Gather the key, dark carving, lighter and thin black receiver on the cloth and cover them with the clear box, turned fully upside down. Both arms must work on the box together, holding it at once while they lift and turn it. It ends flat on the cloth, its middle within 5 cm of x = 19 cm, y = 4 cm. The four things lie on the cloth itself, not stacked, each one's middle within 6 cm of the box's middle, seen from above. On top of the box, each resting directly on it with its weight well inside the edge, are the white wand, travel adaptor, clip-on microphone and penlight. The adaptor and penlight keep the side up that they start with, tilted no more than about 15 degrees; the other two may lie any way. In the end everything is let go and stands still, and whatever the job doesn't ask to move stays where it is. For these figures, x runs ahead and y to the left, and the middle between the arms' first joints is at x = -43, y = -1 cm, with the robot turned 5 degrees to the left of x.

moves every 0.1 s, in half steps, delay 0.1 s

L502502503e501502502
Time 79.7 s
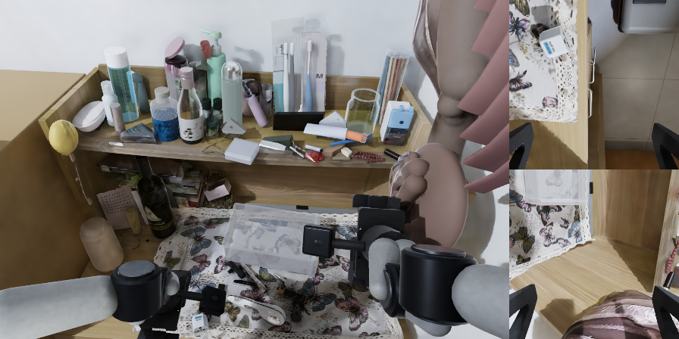C541 R547612336504565576504424565089e572532236 L461665319498600502496502400090e405579267

L510506513498498492500e498512505
L521510525496498484500e498524508
L527514540496496477500e496536514
L538520543495494471500e496546514
L543518552496492464500e496554514
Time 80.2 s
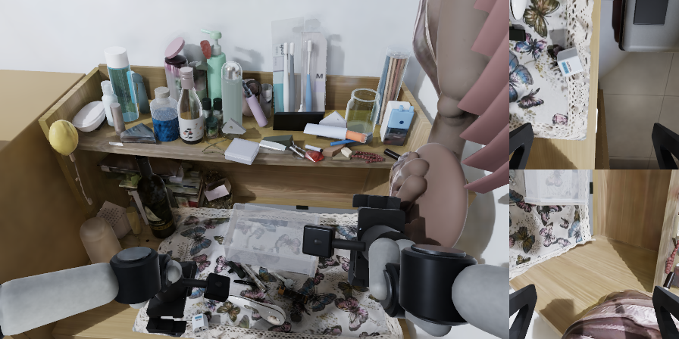C541 R547612336504565576504424565089e572532236 L468666327514599501498501400090e405585269

L542512559497490458500e496560509
L537506566498486455500e496566505
L529500568499482453500e497570499
L520494569502480451500e499568494
L506488568505478451500e498566488
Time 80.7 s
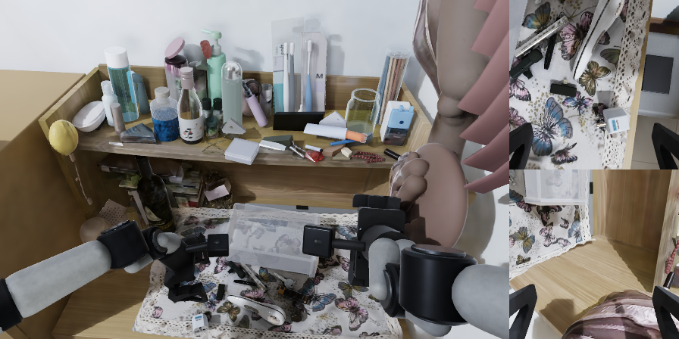C541 R547612336504565576504424565089e572532236 L477664344549587505509500400090e404598271

L491486565505478456500e500562484
L480484557506478462500e502554483
L475486549506480469500e502544483
L476488534505484476500e501532486
L484494520504490486500e501520490
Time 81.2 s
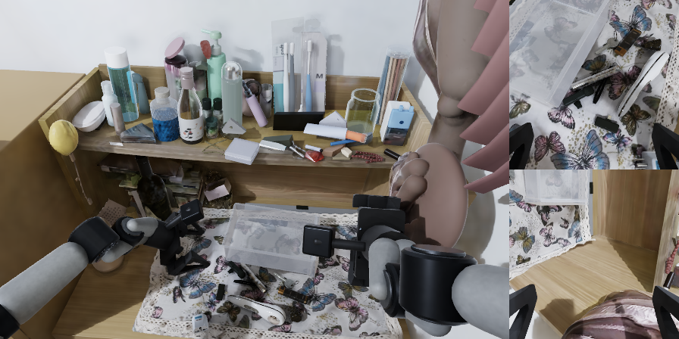C541 R547612336504565576504424565089e572532236 L474658359573565521527501404090e404611267

L492500507502496495500e500510496
L497500502
L496498505
L496498505
L496498505
L497500502
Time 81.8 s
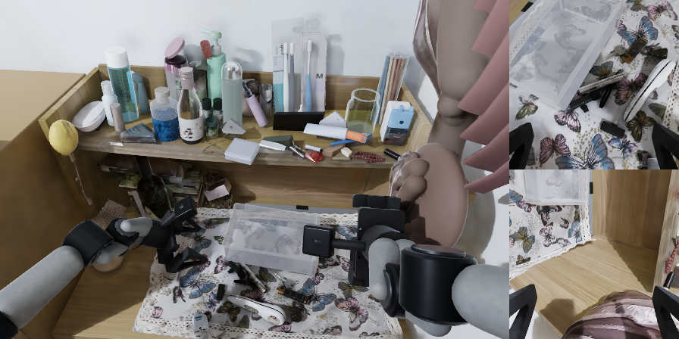C541 R547612336504565576504424565089e571531236 L472658361575561524530501405090e404613266

hold
Re473488497
Re444476495
R497494504e442478496
R496490505
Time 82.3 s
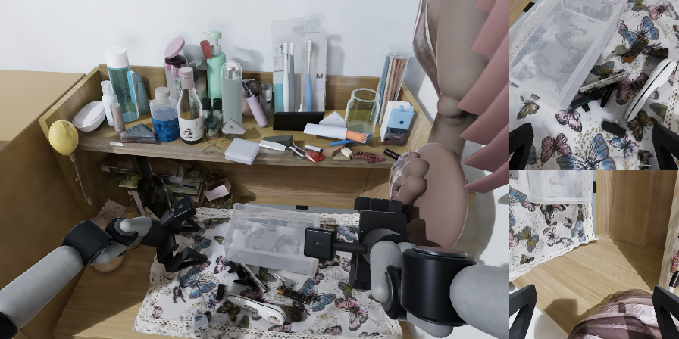C541 R547612336504566575505425566089e567529235 L472658361575561524530501405090e404613266

R504496503
R507500501
R507500501
hold
R497502502e492498502
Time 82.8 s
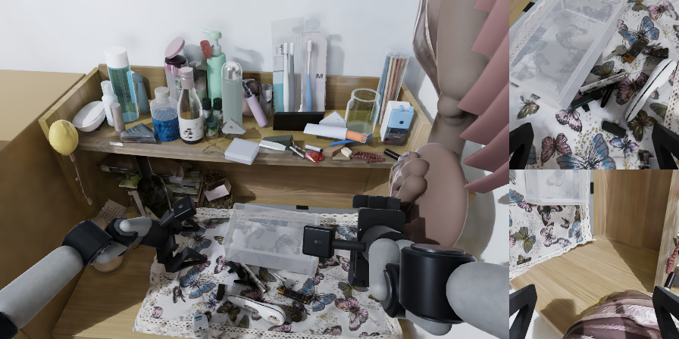C541 R547612336504565576504424565089e564528236 L472658361575561524530501405090e404613266

R489510501497498499500e497500511
R477522499494496501500e503502521
R463534500489494501500e506504536
R453544499487492501500e507508549
R441552497484488500500e510512559
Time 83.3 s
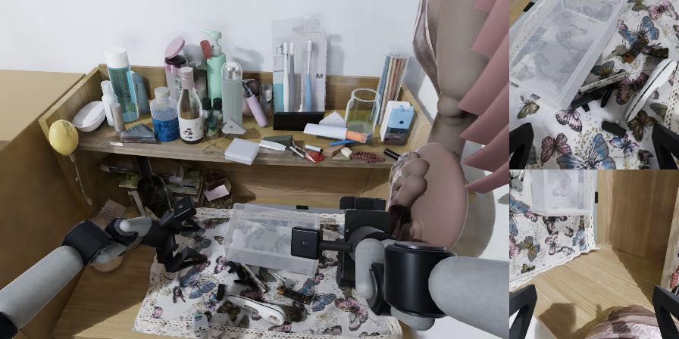C541 R540616337500568573503427568089e565530242 L472658361575561524530501405090e404613266

R432558493483488503500e513518568
R425564489481488504500e515526576
R416566485481486506500e517534582
R408562483480486509500e519544583
R405556482481486511500e520552585
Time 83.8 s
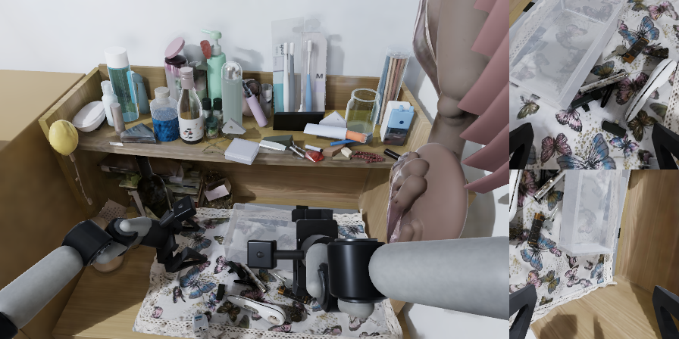C541 R519627337489576564498436577089e569537260 L472658361575561524530501405090e404613266

R404550481483488514500e520562585
R408546479482490517500e521574582
R409536485483492519500e524584579
R417528492484496520500e521592573
R426520496485500522500e520600564
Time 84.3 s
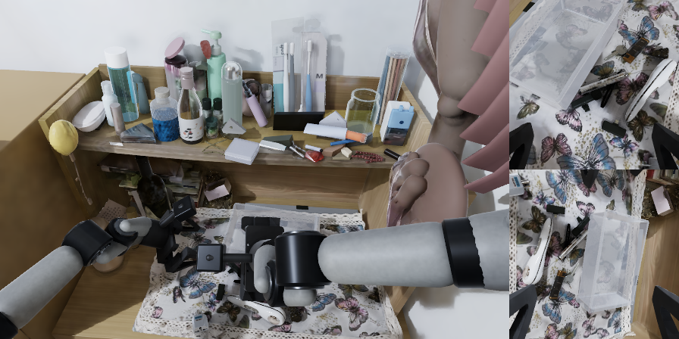C541 R498633337474579555500443582089e574552278 L472658361575561524530501405090e404613266

R438516500484504525500e520606555
R449514508484508525500e517610546
R467514514485512522500e513614536
R479516519485514522500e512614525
R492518523485518522500e511612515
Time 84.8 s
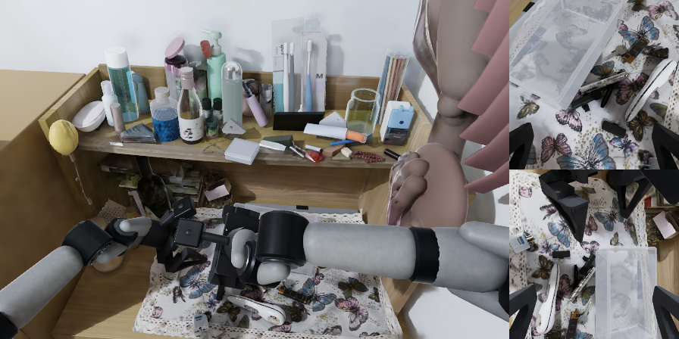C541 R486633343461577551519453586089e578578290 L472658361575561524530501405090e404613266

R508524526484520520500e507610505
R518528524485522518500e505606497
R526536522484522516500e503600489
R529540516483520514500e501590486
R533542514484520512500e499580482
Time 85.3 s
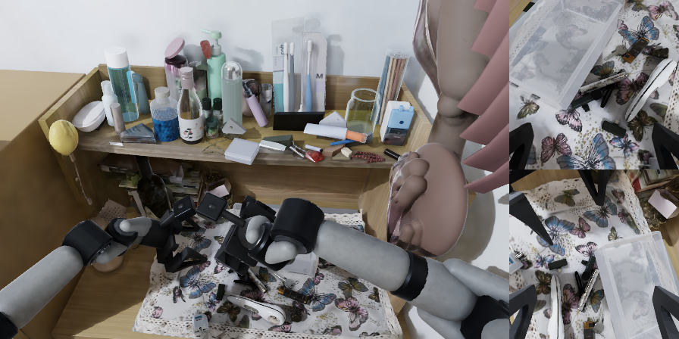C541 R493638353460576551546469583089e580605290 L472658361575561524530501405090e404613266

R532542507485518511500e496570481
R527538503487516510500e496560481
R523532501490514506500e496546484
R515522498493508504500e496534489
R505512497495504503500e496520493
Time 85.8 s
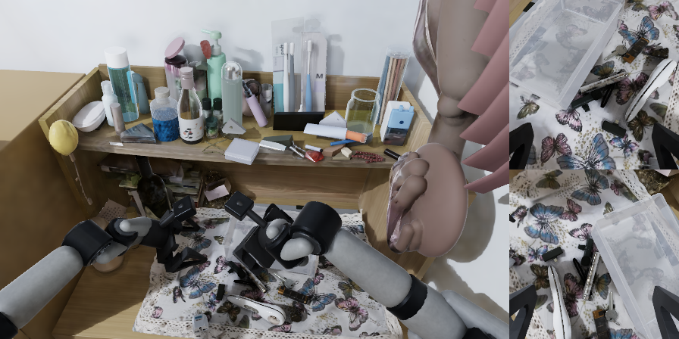C541 R502647356463579549559479578089e580618286 L472658361575561524530501405090e404613266

R497504495e496510497
R493500495
R495500496
R495500496
R495500496
R495500496
R495500496
R496500497
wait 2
R519514510500514504460 L505510513497486502460
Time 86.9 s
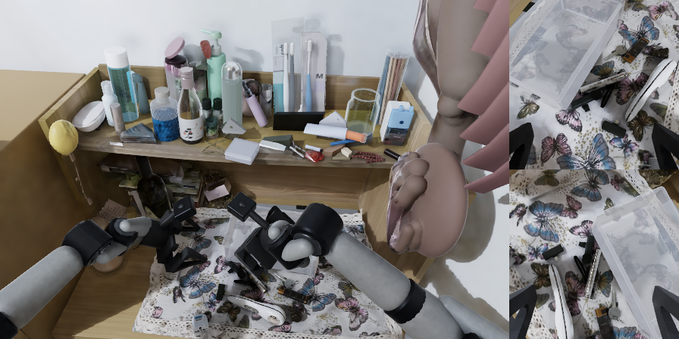C541 R502648356463579548560481578089e579623284 L472658361575561524530501405090e405614267

R541528520498528508460 L513520527493470504460
R554546522494534510465 L521524529490466503464
R550548520494534510485 L529520527491468500485
R552548523494534510500 L526516529492466502500
R552548523494534510500e454570466 L525520527492466502500
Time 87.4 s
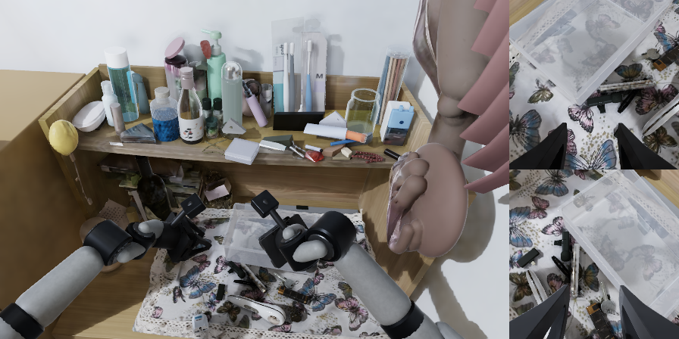C541 R514654362471577557580488558038e575634278 L474664369563566541558496418038e410621270

R550548524494534510500e445568467 L525522527492468502500
R542546518493532513500 L523526528490466503500
R541542520495532512500 L525524527490466503500
R557544528495536507500 L526522526491468500500
R550546527496536509500e443534484 L526524526491468500500
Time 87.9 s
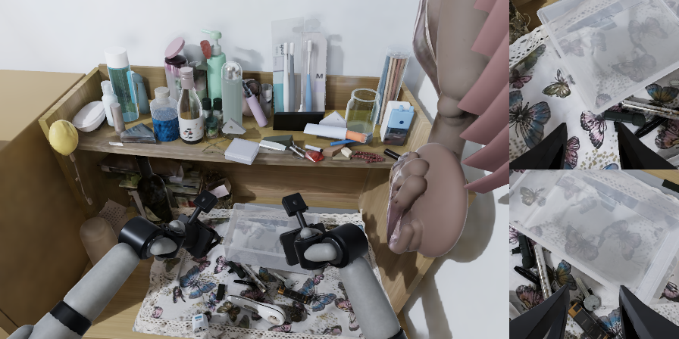C541 R528664369482577561595497531038e564647272 L478671377545571554580494441038e422632276

R547544526497536511500e438530487 L525524527490466503500
R521528513498518508500 L519510517494480501500
R519524513498516505500 L519508513495484498500
R529524518498520505500 L509514516494480501500
R536530519498524505500e453510499 L514514517494480501500
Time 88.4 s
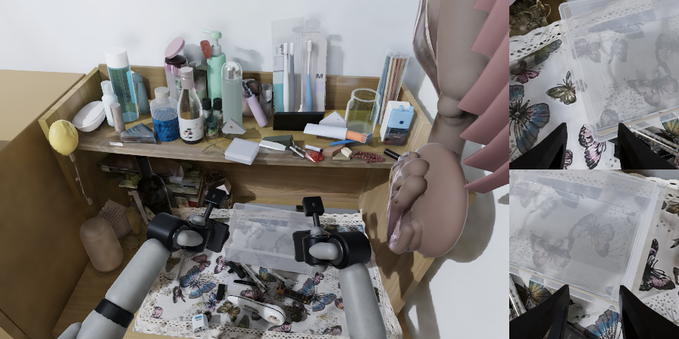C541 R536670373490577563599503512038e555651271 L481674382532574558591493459038e435639280

R519520510499514503500e460510498 L514508508496488500500e553526505
R504516507498508505500 L506506506497490502500e551526501
R512514509498510505500 L509508504496490500500
R520516507499512503500 L515508506497492499500
R516514507498510501500e469502502 L504508507497492502500
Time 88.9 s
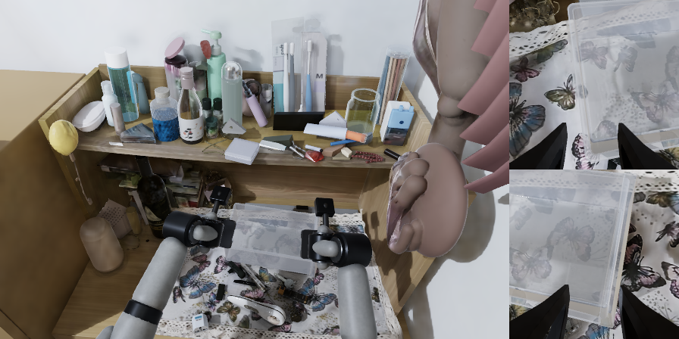C541 R541674376495577563600507500038e548652271 L484676385525576559595492470038e447643282

R511514508498508501500e467502503 L498506505497492504500e538512499
R505512504497506504500 L500504504499492503500e543514499
R505514502 L513504502498494497500
R511514503498506501500 L512504500497496499500
R509514504498506501500e475500500 L501504502497496502500
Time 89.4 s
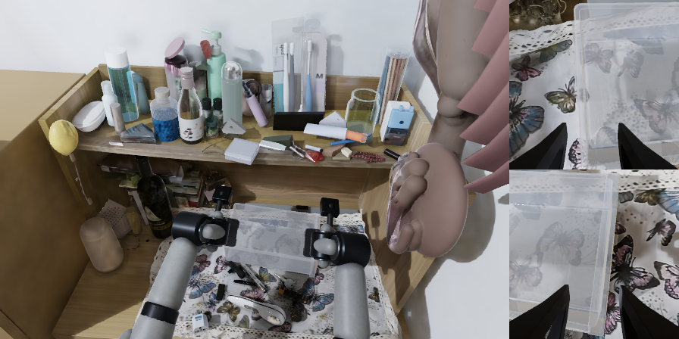C541 R544676377498578563599509493038e543652271 L485678387521577560597492477038e455646283

R505508504e478500501 Le521504500
R497506502 Le518504499
L506498499
R502504499 L505500497
R500504500 L503498498
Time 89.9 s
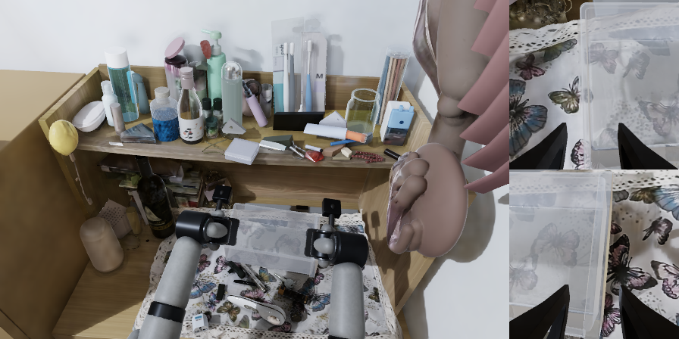C541 R545677378499578563599509491038e540652272 L484678388518578560597494479038e458646283

R500504500
R500504500
hold
hold
hold
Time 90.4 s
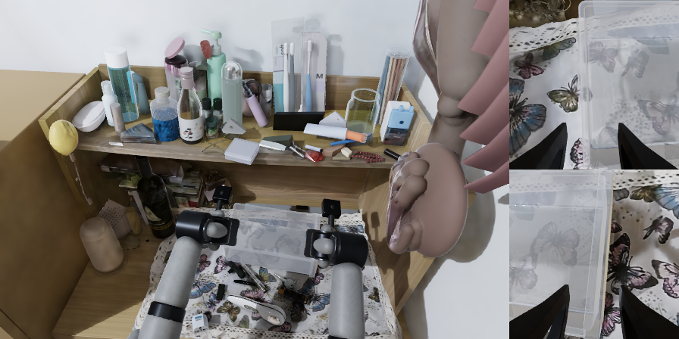C541 R545677378499578563599509491038e540652272 L484678387519578559597493478038e458645284

hold
R502520508494500501500 L501518506494500501500
R502534512488500502500 L502534512488500502500
R503530514487502501500 L500536516488500502500
R500502516 L500510516
R499500514498500501500 L497506515497498502500
R504510511496500500500 L496514514495498503500e518486515
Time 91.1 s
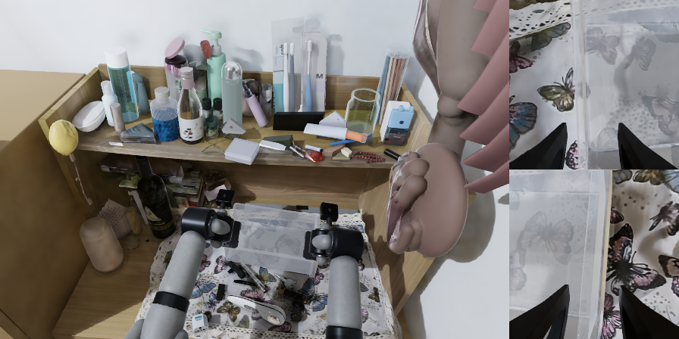C541 R545685379498583555599509490038e540649276 L485685389518584552597492478038e459642287

R503512510496500500500 L498516513496500500500e517488514
R500504512497500502500e487488514 L503512510496500500500
R500502512e487488514 L499510510
R496502509498500501500 L499506510498500501500
R498504508496500500500 L496508509
